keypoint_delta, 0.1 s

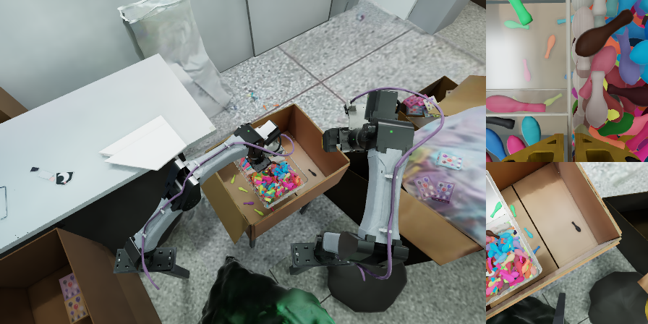R 287 663 407, -3 88 48, 100 1 5, 93. L 48 910 454, 17 98 11, 53 0 -85, 2. Camera 988, -2 89 46, 100 2 0

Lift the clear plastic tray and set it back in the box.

L476418492508498511513498503
